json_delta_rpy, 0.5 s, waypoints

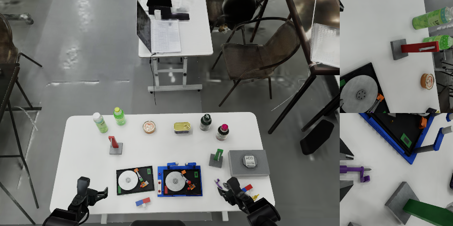R 410 -317 35, 56 41 -72, 59 -81 0, 29. L 381 321 154, 72 -17 -67, -23 -97 0, 105. Camera 70 -49 1437, 49 2 -87, 3 -100 0

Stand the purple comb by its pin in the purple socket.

{"right": {"position": {"x": -0.7, "y": 0.6, "z": -13.4}, "rotation": {"roll": 0.1, "pitch": -0.1, "yaw": 0.0}, "grip": 0.27}, "left": {"position": {"x": 0.0, "y": 0.1, "z": -0.1}}}
